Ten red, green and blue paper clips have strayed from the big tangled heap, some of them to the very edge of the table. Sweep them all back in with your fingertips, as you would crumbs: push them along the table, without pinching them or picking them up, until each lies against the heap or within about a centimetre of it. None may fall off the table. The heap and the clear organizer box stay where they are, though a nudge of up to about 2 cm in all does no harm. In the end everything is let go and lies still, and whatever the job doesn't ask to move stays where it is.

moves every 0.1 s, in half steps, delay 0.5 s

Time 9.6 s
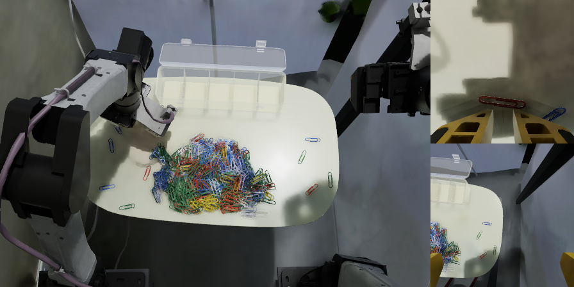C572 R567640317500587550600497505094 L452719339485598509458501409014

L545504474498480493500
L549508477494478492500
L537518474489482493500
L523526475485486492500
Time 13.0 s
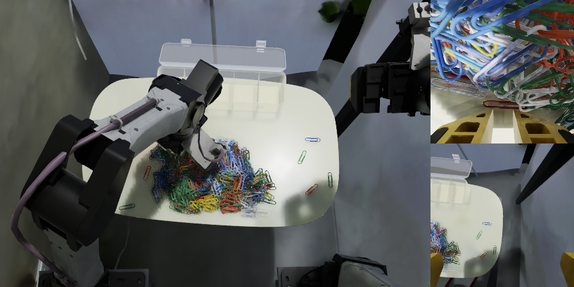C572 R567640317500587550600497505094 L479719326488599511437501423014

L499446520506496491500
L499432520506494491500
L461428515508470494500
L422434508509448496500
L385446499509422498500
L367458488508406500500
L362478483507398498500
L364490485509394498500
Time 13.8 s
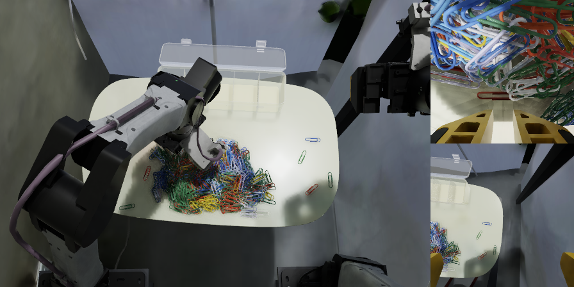C572 R567640317500587550600497505094 L478716325487599509438499422014

L375510482505400497500
L387524481500408498500
L439530487500440498500
L488538499502468499500
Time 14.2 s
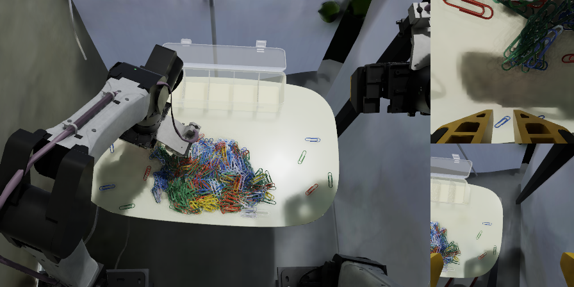C572 R567640317500587550600497505094 L460710324484599505469500405014

L514540493499486496500
L520536486495490495500
L516526483494492492500
L514520485494492492500
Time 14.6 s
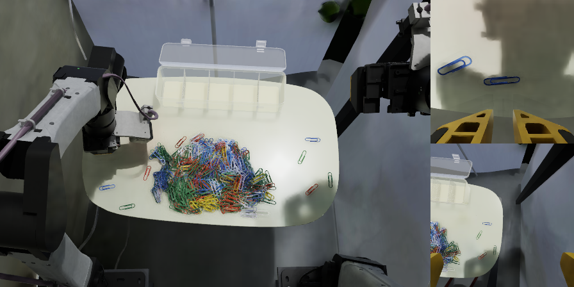C572 R567640317500587550600497505094 L440713320483599497518500402014

L511514488494494492500
L511514488494494492500
L511514488496494493500
L511514488496496493500
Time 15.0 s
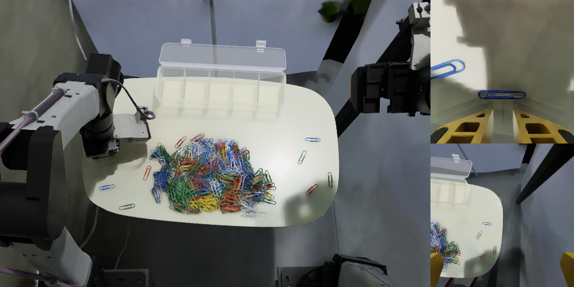C572 R567640317500587550600497505094 L439719319483598495525499403014

L511514488494496492500
L511514488494496492500
L511514488494496492500
L511514488494496492500
L520508501492502490500
L530502513491508487500
L536500521494524490500
L539500526500540492500
L545498517502548492500
L551496512504550493500
L554498505506536491500
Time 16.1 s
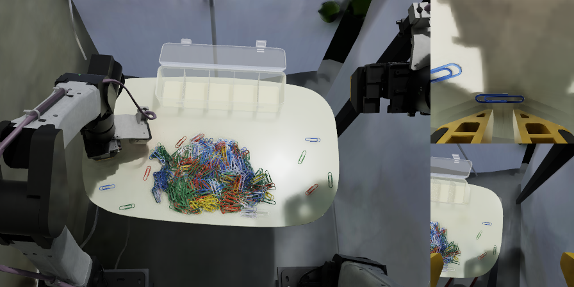C572 R567640317500587550600497505094 L440719319483598493526498403014

L554498497506520491500
L557500495502510490500
L559502496500502490500
L560504492498498489500
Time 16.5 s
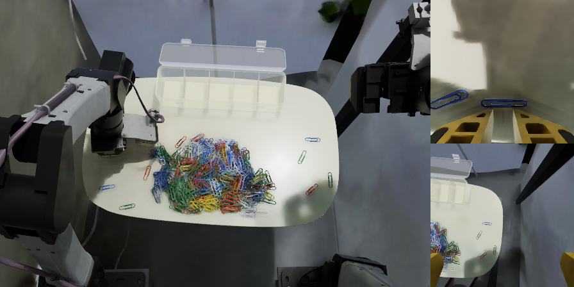C572 R567640317500587550600497505094 L444719321482598495508497400014

L560506490494496490500
L560508490494496490500
L560508492495498488500
L545514486491496487500
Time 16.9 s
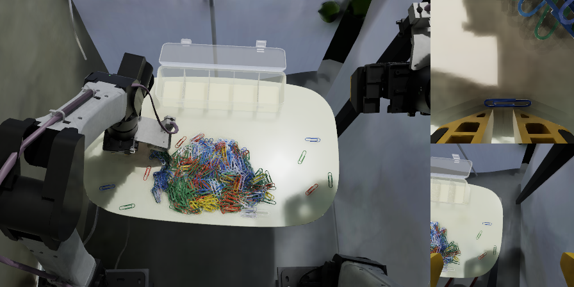C572 R567640317500587550600497505094 L451719322482598501494500400014

L531520481486494488500
L525520483486494488500
L525520483488496489500
L523520483489496487500
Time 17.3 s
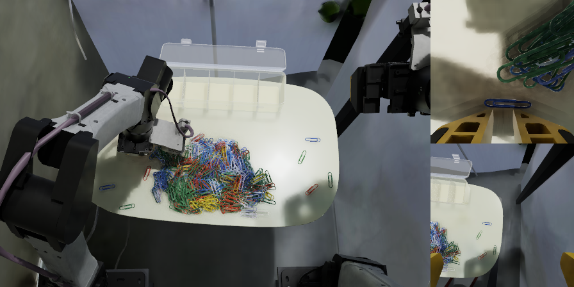C572 R567641317500587550600497505094 L458719322482598502491500400014

L523520481488496489500
L523520481488496489500
L523520481488496489500
L523520481488496489500
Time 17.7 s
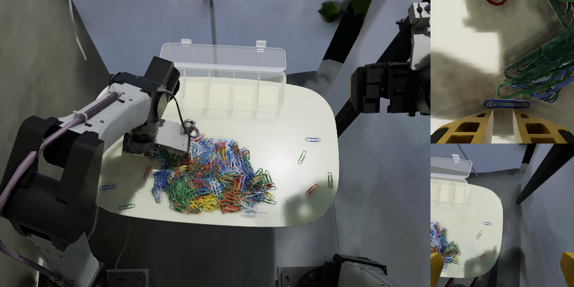C572 R567641317500587550600497505094 L460719322481598501492500400014

L523520481488498489500
L506490501498498491500
L491462520509498496500
L493448519508496494500
L498434518508494492500
